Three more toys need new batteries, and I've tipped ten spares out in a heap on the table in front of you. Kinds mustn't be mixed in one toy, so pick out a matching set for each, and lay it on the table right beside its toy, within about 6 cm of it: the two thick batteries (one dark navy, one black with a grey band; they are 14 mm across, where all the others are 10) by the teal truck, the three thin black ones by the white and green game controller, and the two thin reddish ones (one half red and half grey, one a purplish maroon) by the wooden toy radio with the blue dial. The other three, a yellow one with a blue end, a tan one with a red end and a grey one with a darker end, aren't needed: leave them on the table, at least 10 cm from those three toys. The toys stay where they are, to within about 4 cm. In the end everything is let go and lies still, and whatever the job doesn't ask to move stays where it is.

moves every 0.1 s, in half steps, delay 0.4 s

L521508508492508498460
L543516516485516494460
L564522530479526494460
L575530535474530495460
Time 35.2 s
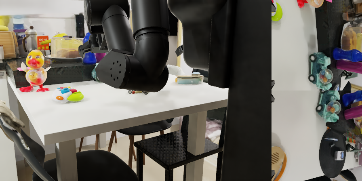C514 R554533552445560558574504567107e629524463 L462528501470554578593498537107e505526393

L571546530468530497460e342472554
L585558532460536495460e350468577
L593576532453542497474e367466598
L593588532451544499488e390466613
L574584527453544504500e411460612
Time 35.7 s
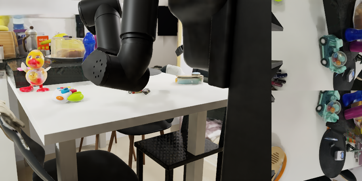C514 R554533552445560558574504567107e629524463 L475534506485566574598498521047e493527402

L548566522463538506500
L525542513473528507500
L516528509479522507500
L505514504490512506500e473474532
L499506502e485486508
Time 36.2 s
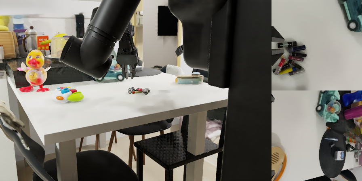C514 R554533552445560558574504567107e629524463 L495551512506587548599498489014e470520422

hold
hold
hold
hold
L506500524
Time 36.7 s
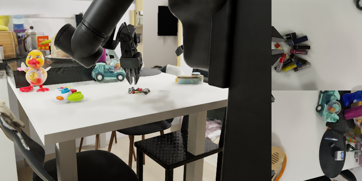C514 R554533552445560558574504567107e629524463 L499556514509593537597500477014e463515433

L513502551
L521508566e504482561
L523516567e500476560
L513512545
L511516528
L508524525e492482523
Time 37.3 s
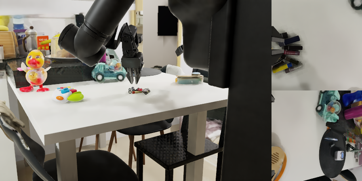C514 R554533552445560558574504567107e629524463 L500557521509593537597500477014e464514438

L509526519e483478518
L497526512
L498524506
L501518504
L503512503e485480510
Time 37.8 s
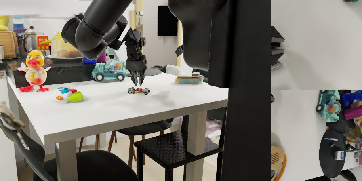C514 R554533552445560558574504567107e629524463 L504562531509592537597499477014e464510447

L505508504e480476511
L494506500
hold
L498500499498502499486
L500498500498502499486
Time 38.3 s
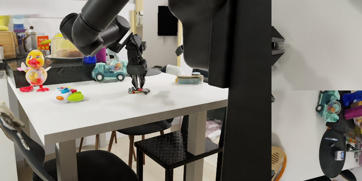C514 R554533552445560558574504567107e629524463 L504566533509592537597500477014e462507448

L498488499500500500491
L501478498500500500491e486480506
L498462491500500500491e477474502
L492454483
L491450473
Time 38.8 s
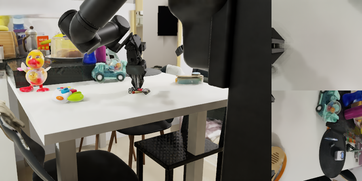C514 R554533552445560558574504567107e629524463 L504566533509593536597500476009e460505449

L487448463
L491468479
L497490497
hold
hold
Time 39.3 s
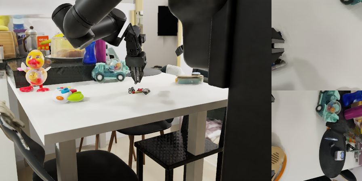C514 R554533552445560558574504567107e629524463 L503556527509593536597500477009e455501447

L474492489
L446486477
L412482467502502501492
L398482457
Re522494512 L381488451499502502492e445442421
Re527492516 L378494448e451434416
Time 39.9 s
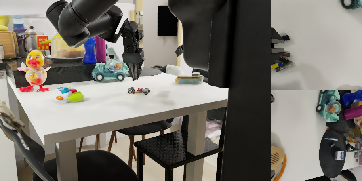C514 R554533552445560558574504567107e629524463 L499553524509593536597500476009e451499443

R509502507 L373508448501502502492
R503500503 L379522448
R486502484495498495460 L405544453498502501492
R466504464492494492460e476514535 L430560462
R440500448491488489460e470516562 L466562474
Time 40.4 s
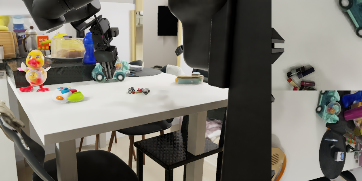C514 R554533552444560558574504567107e631524465 L471550513511593536596499473009e440487425

R436508439488486484460 L484556483498500499492
R428516430486484482460 L498540491
R420524416484482477467e450508592 L502526494
R412532405480480474482e450504592 L502514499
R407540400479480471493e478484631 L504510499
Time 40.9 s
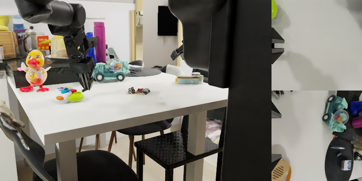C514 R546535543446567551571504570060e627526473 L451561505510592537596501471009e437481412

R414556399481478470500e497458667 L502508499498502499514
R431568411486478469500 L504504501498502499511
R457558438490482470500 L502488499500500500508
R468546458489486472500e447442616 L499474496
R486536484494488476500 L495452496
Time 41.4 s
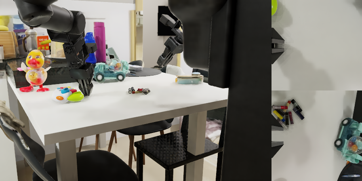C514 R526540524451580535563505578020e619525494 L451566504511593536596500471010e438483411

R492526492497492481500 L496436499
R502514501497498487500 L493436494
R510506509500502494500 L491444487
R514504510499504496500e506482522 L494470492
R514504508497504495500e507482521 L496490499
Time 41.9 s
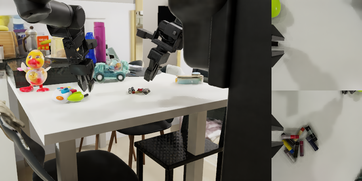C514 R513553509464591519550502586020e610515521 L452560503511593535596499471019e437480410

R514500510500502494500 L500498500
R514502508500504494500
R509502507
R505500505
R503500503
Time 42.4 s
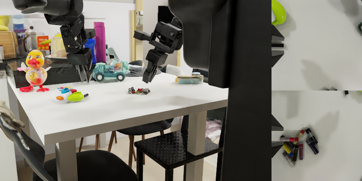C514 R513554508465592518549501587020e607511526 L451551501511593536596500471019e436476408

hold
hold
hold
hold
R477512514
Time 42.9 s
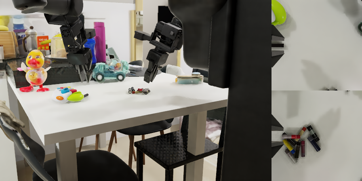C514 R514554509467593518550501586020e607511526 L450551501511593536596500471019e436476408

R455522527
R456526525
R468528518e473484515
R481528509e483484516
R489524511
R493522504
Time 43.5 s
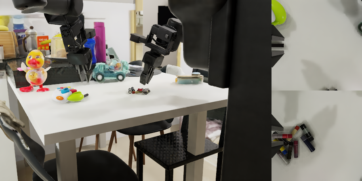C514 R509557513468593518551501586020e604511527 L450551501511593536596500471019e436476408

R494516500
R494510498500500500492
R496508499500500500492e495490509
R497504497500500500493e497488512
hold
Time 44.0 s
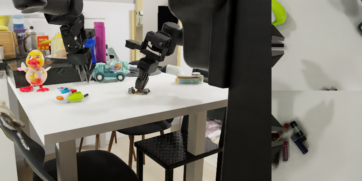C514 R505563515468593519551500586020e600509529 L450551501511593536596500471019e436476408

R500498500500500500488
R500498500500500500489
R500486500500500500491
R500476500500500500491
R505464495499498502491e505480518
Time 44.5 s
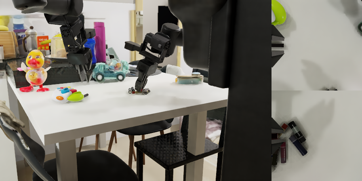C514 R504564515468593519551500586010e599507530 L451551501511593536596500471019e436476408

R513458491e511478522
R527458487
R533460478
R521476485
R504492495e506490508
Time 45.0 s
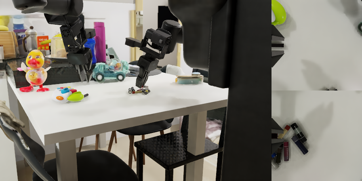C514 R505559514468593518551501586010e600506532 L451551501511593536596500471019e436476408

Re502490509
hold
hold
hold
R513494520499492502491
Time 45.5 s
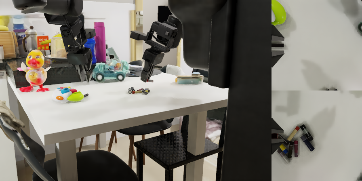C514 R510553512468593519551500586010e604503534 L451551501511593536596500471019e436476408

R526488542500486500491
R536482579502482499491
R541480592502476501491
R550484611504476501491
R554486612504474501491
R555492615502476499491
